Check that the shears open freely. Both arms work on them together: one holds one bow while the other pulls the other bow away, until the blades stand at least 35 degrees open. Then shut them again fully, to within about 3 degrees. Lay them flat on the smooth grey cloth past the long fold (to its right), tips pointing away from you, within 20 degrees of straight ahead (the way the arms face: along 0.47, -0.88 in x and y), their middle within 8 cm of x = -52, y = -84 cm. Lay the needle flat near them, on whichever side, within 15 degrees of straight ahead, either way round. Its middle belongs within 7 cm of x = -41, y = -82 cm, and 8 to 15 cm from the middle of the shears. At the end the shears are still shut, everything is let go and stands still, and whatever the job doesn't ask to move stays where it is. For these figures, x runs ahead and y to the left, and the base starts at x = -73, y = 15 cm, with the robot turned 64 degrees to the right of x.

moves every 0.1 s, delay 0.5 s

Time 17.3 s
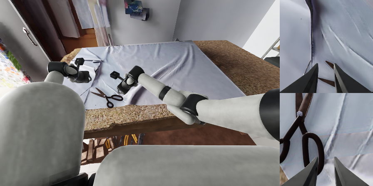C546 R465629375449582527546500589024e545574302 L414615391511574566599491494024e424576278

R495502499 L493496502
R498500500 L497495501
L499495501
L499495501
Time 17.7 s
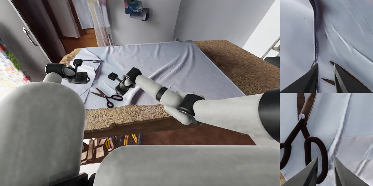C546 R462631375449582527546499589024e542574302 L411616391512573567599490494024e423575278

L499495501
L499495501
L499496501
L499496501
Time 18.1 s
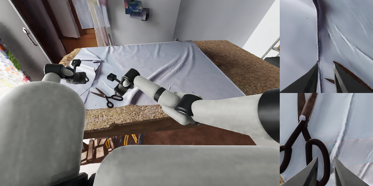C546 R460632375450582527546499589024e540574301 L409617391512573567599490494024e423575278

L500497501
hold
hold
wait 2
R499506500499499501500
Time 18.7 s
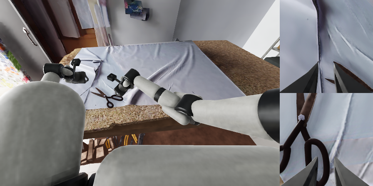C546 R460632375450582528547498589024e540574301 L409616392512573568599490493024e423574278

R498512500499497501500
R500514499
R499510499
R498505499
R498503498
R499502499
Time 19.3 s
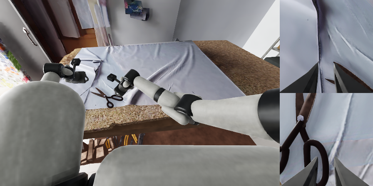C546 R460634375449582528546498589024e540574301 L409616392512573568599490493024e423574278

R500502499
R499501498499499500476
R500500498499499500476
R501501499499499500486
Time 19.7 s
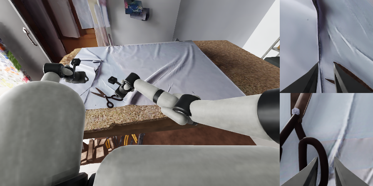C546 R460638375449582527545498589024e538574301 L409616392512573568599490493024e423574278

R501500500499500500488
R502500500499500500488
R502501499499500499488
R501499500
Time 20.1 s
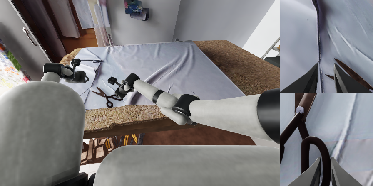C546 R459639375449581527544499590015e538574301 L409616392512573567599490493024e423574278

hold
R500489499497500502490
R500479499495500503490
R510472503495505505490 L513498498501500499500
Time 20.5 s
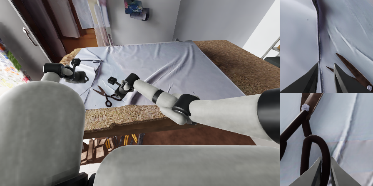C546 R459639375448581526544499590014e538574301 L409616392512573568599490493024e423574278

R515462511497510508490 L527498497501500498500
R517469514500512508490 L537499496500500497500
R517483512502512505490 L539502495500500497500
R518492509503513504490 L538499495501500497500
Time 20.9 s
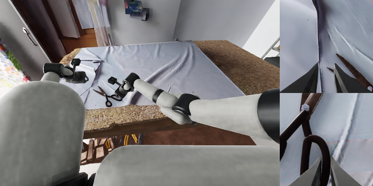C546 R460639374448582523544502590014e539574301 L409616392512573568599490493024e423574278

R509493504502507504490 L523500496
R508490506502507504490 L523500496500500498500
R511484511503510505490 L529498495500499498500
R515483513504512505490 L541497496501500496500
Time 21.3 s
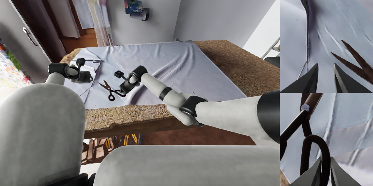C546 R467631377446580525554510584014e545576301 L417615391513572568599489493024e424578277

R508488507503507504490 L526500497
R509490506503507504490 L523501496
R513486510503510505490 L530499495500499498500
R519484513504513505490 L540497495501500496500
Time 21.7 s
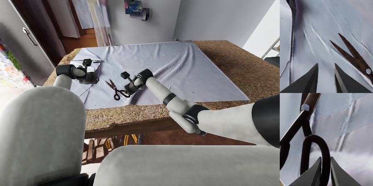C546 R476632379449579534566512574014e548584297 L429614390515571568599486493024e429584276

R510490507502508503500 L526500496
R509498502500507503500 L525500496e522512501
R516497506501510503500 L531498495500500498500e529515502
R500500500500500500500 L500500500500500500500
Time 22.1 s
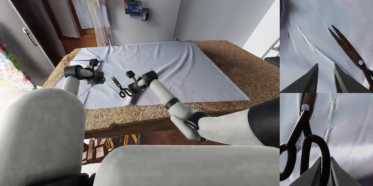C546 R482632381451576542575513565009e549589293 L440614389517570569598483493024e434589277

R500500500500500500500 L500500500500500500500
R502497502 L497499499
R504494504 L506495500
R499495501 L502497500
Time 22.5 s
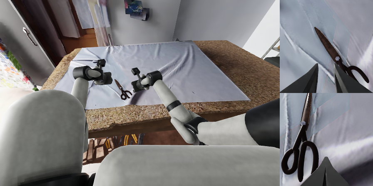C546 R489629385454573551583514555000e549592290 L452613387520570569598480492024e441594277

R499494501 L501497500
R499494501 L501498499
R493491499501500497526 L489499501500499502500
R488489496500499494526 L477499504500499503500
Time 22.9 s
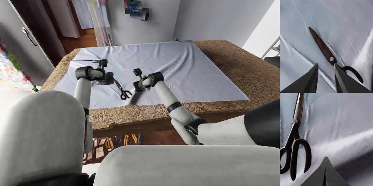C546 R490630386455573552584514553000e549593289 L454614387521569569597479491024e444595277

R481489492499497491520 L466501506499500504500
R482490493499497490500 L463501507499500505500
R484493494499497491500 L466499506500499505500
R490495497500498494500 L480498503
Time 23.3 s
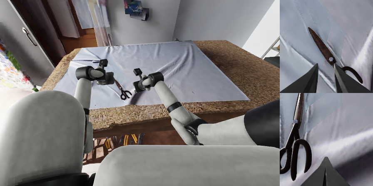C546 R491630386456573552584513552003e549593289 L454613387521569569597479492024e444595277

R495501498500499496500 L484499503500500502500
R497506498500500497500 L483499503
R496507498 L481498503499499502500
R496504499500499498500 L485498503
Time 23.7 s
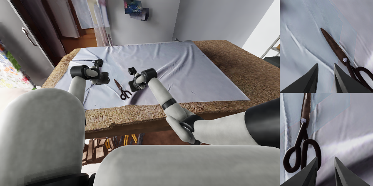C546 R485627383463578550584505554026e545590291 L444615389517571568598484492024e438591278

R496503498 L487498503500500502500
R497503498 L488498502
R496501500 L490499501
R496502499501499498500 L491499501
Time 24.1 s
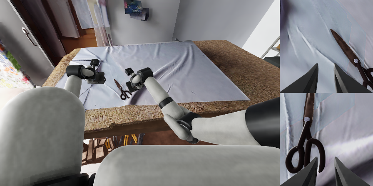C546 R483628382466580549583501555026e542588293 L437615390515572568599486492024e435588278

R496502499 L491499502500500501500
R497501499e493500498 L493498502
Re494500498 L496498501
R496500498 L498498500
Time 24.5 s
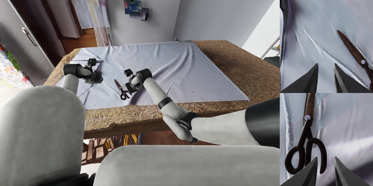C546 R482630382467581549583501556026e542588293 L433615391514572568599488493024e433586279

R497496500 L497499500
R497496500 L498499500
R498497499 L498499500
R498498499 L498498500
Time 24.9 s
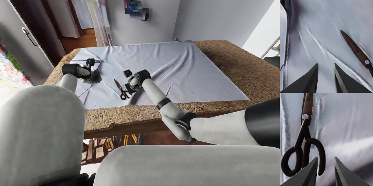C546 R482631382469581550583497556026e541588292 L431615392513572568599489493024e432585279

R499497500 L499498500
R499497500
R499498499
hold
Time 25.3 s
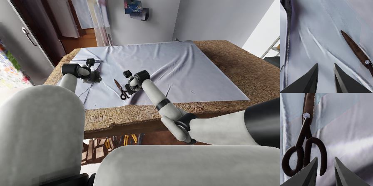C546 R482632382469581550583498556026e540589292 L430615392513572568599489493024e432585279

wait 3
R499507500499499499500
R498515500498498499500
R499518499
R501513500
R501508502
R502509500
